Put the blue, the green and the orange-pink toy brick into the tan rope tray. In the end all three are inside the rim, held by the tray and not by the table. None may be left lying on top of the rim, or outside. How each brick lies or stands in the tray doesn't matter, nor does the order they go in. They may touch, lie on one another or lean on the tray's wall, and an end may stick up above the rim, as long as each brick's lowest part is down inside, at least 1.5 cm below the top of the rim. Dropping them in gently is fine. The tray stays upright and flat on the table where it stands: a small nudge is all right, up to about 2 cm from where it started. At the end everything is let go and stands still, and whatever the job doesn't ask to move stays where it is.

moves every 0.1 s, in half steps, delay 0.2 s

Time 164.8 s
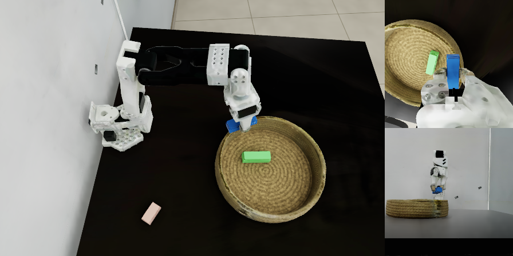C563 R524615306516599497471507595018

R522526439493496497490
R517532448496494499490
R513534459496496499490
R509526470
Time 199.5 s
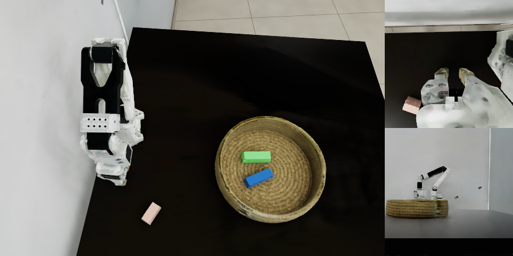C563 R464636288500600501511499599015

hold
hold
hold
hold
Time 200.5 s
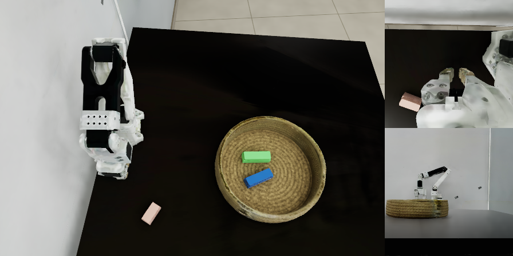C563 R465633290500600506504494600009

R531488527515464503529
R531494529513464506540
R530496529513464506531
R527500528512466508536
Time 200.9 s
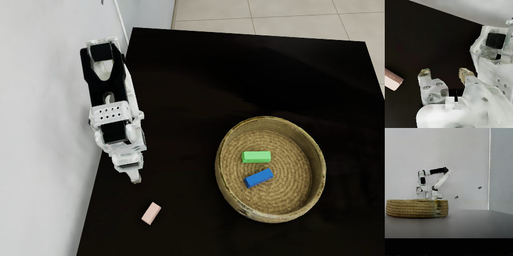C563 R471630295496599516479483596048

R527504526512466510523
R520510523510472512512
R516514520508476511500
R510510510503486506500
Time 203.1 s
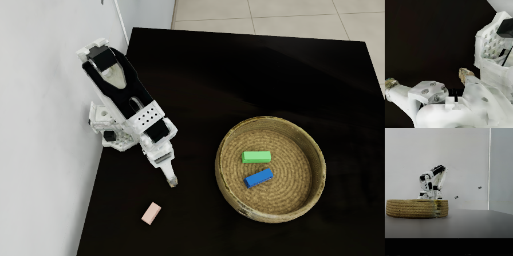C563 R479637301484597518451476584083

R505498493488502490491
R503498493490502492486
R506498489485504486487
R505498491488504490491
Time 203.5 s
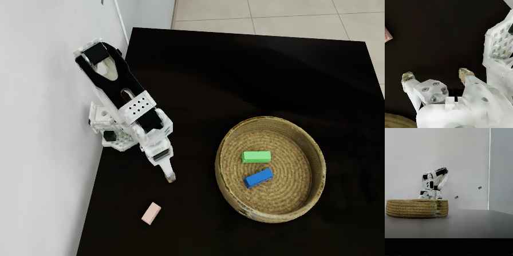C563 R481636299494600507449491586066

R503500491497504496486
R504500489500504500488
R503500491500502500492
R501500496
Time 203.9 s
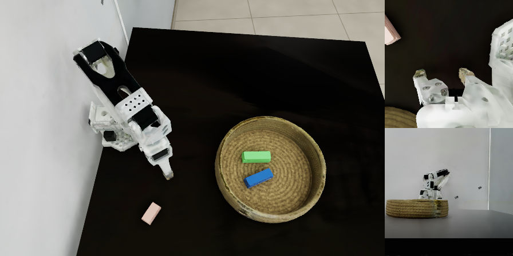C563 R482636298500600500450500587050

hold
hold
hold
R501498496500502500495
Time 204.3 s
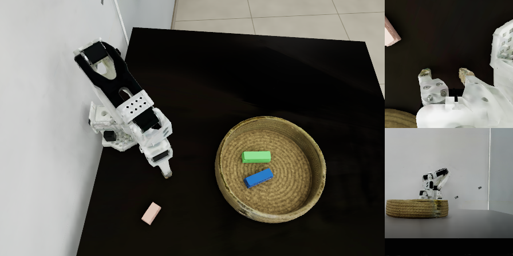C563 R482636297499600501451499587042

R503498493500502500495
R503498493500502500493
R501500496500502500493
R501500496500502500493
R502500498500500500493
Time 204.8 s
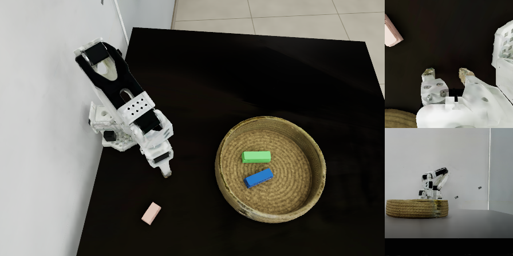C563 R483636296499600501451498587035

R500500498500500500493
R500500500500500500493
R500500500500502500493
R500500500500500500493
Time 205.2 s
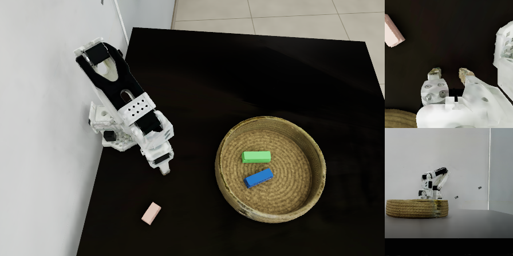C563 R483636296499600501452499588026

R500500500500500500493
R500500500500500500493
R500500500500500500493
R500500500500500500494
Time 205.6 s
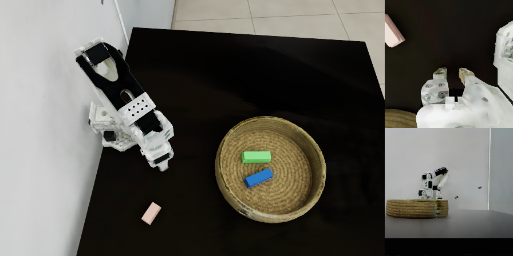C563 R483636296499600501452499588018

R500500500500500500495
hold
hold
hold
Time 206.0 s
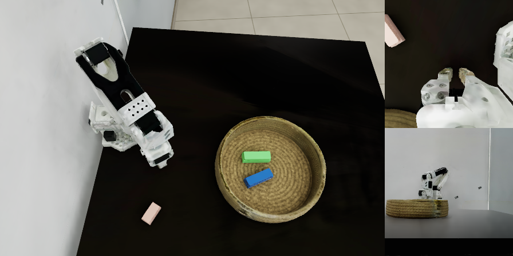C563 R483636296499600501452499588009

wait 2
R498490500500510500500
R498482498500520500500
R495478497500530498500
R491476495500538500500
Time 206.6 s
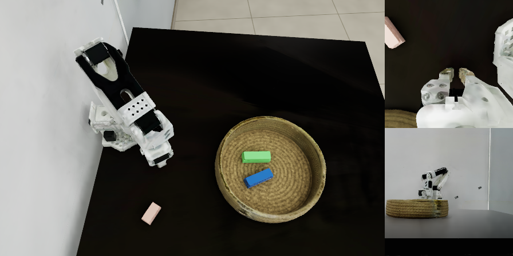C563 R483635296499600501456499590007

R487478496500538500500
R487482494498538498500
R485486495498540498506
R483488495500540500506
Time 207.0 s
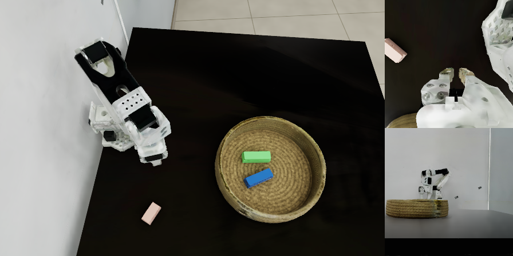C563 R481631295499600501477499597007

R483490497500540500513
R483492497500540500510
R483492497500540500515
R484494499500540500511
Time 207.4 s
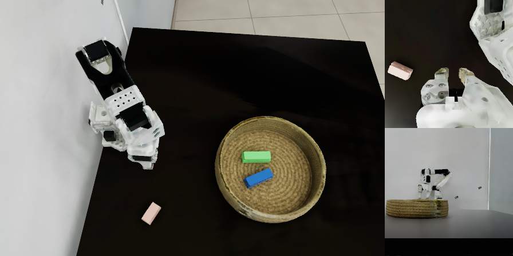C563 R478629294500600501511499599018

R482496499500538500515
R482496499500540500510
R482496501500540500515
R482498501500540500510
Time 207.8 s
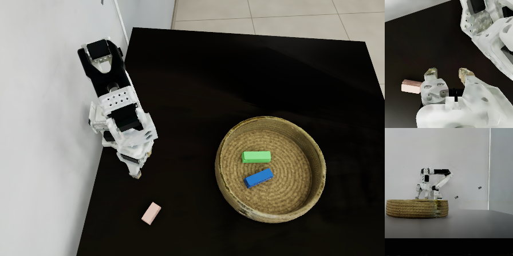C563 R474628293500600500539500592035

R482498503500540500515
R482500503502540500510
R483500505502540500513
R483502505502540500508
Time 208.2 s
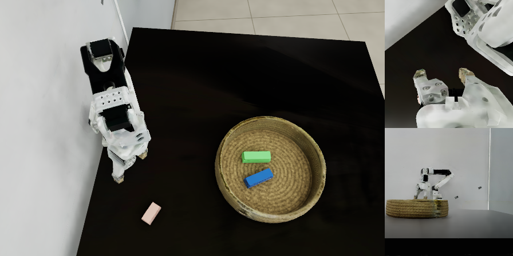C563 R470627293500600499564500576052

R483502505500540500505
R483502505500540500500
R485504507502538500500
R485506509502540500500
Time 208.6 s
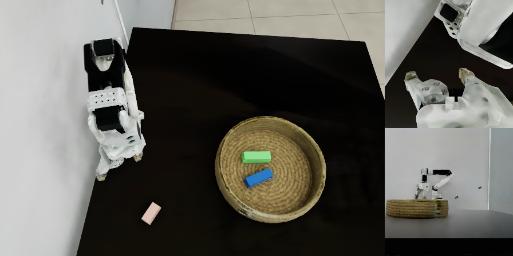C563 R467627293500600499584501554062

R485506509500540500500
R485506507500540500500
R485508509502538500500
R487508508500538500500
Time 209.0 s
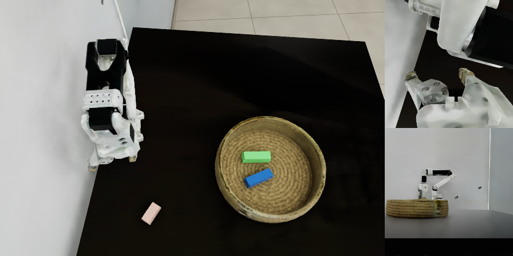C563 R464628294500600500596500528062

R489510506500534500500
R490510504500528500500
R497514505500514500500
R500518502
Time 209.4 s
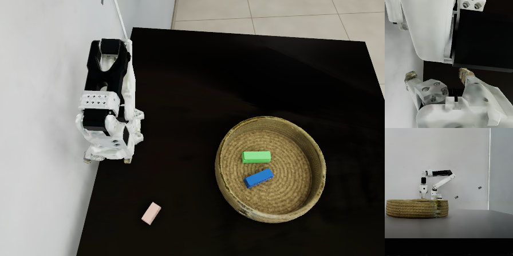C563 R461630296500600500600500502062

R500516502
R500514502
R501516504
R501512504
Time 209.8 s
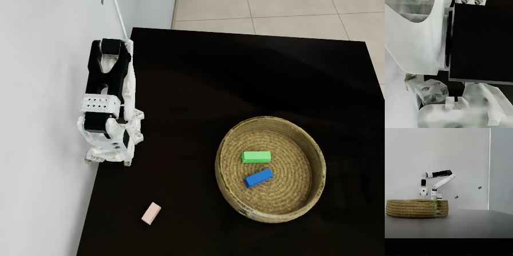C563 R461632295500600498600500498062

R500510502
R500512502
R501508504
R501504504
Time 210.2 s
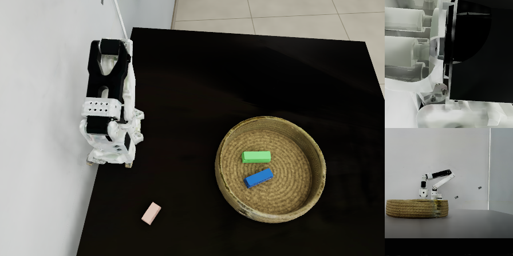C563 R461635295500600498600500498062

hold
hold
R494500501502508500489
R488500500502516500489
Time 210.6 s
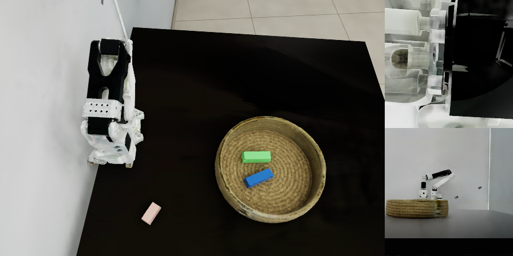C563 R461635296500600498600500498062

R486500498500518500482
R486500500500518500488
R492500499500510500493
hold
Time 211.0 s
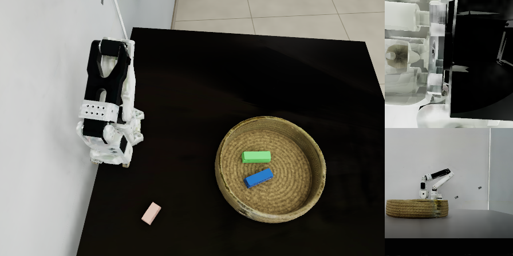C563 R459636297500600501599500488046

hold
hold
R498498498498504500495
R494498499500508500495
R492498499500510500493
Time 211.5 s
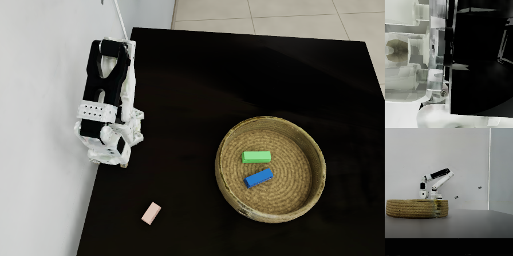C563 R458636297500600502599500486042

R494498501500508500493
R498500500498504500493
R500500500500502500493
R500500500500502500493
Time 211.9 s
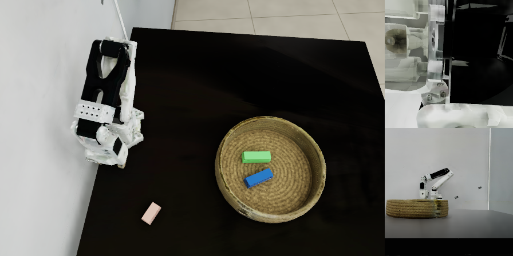C563 R457636297500600502598500480033

R500500500500500500493
R500500500500500500493
R500500500500500500493
R500500500500500500493
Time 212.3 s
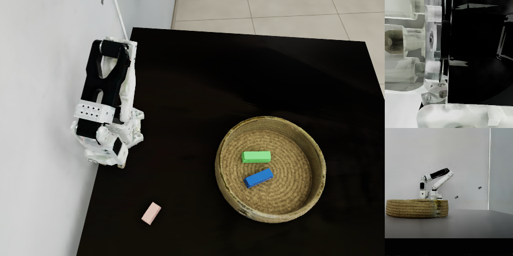C563 R457636297500600501598500480024

R500500500500500500493
R500500500500500500493
R500500500500500500494
R500500500500500500495
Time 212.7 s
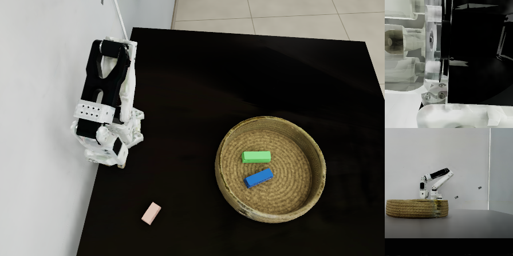C563 R457636297500600501598500480015

hold
hold
hold
hold
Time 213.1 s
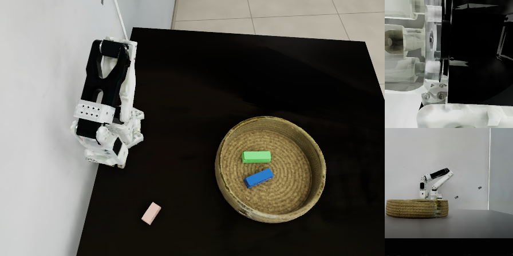C563 R457636297500600501598500480008

hold
R501486496498498500508
R503472491498498500508
R507464481500496500540
R513464469500494500540
R515488469502494500537
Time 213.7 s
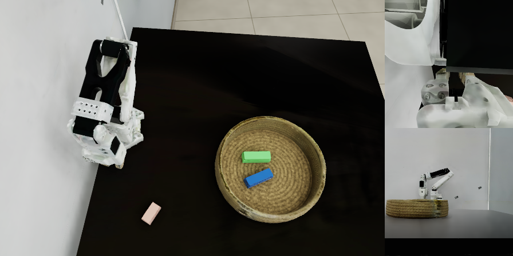C563 R457634296500600501598500479014

R512508474502494500519
R507508484500496500508
R505510495
R504516499
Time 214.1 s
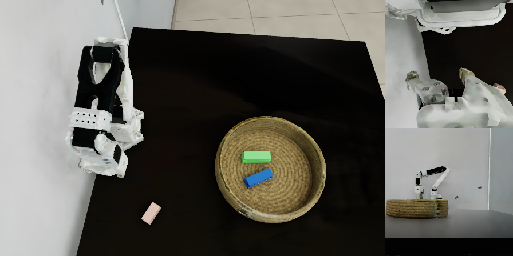C563 R459630290500600501598500481062

R502516502
R503514504
R502516502
R503514504
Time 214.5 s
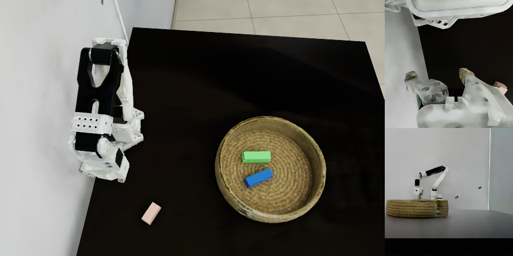C563 R459632288500600498598500481062

R503510506
R502510502
R502508502
R503504504
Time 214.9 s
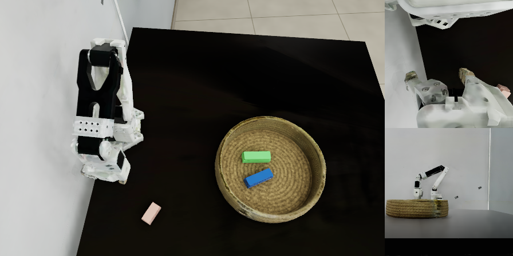C563 R459635288500600498598500481062

R503502504
R503502504
hold
hold
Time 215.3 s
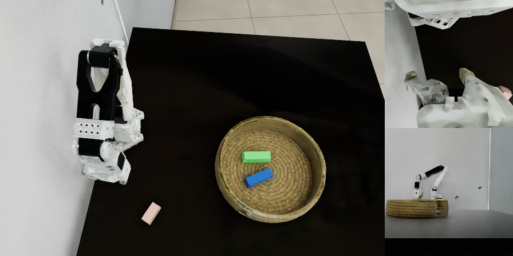C563 R459636288500600499598500481062

R496500503502504500490
R490500502502508500490
R488500502500512500482
R487500504500514500487
R490500502500508500492
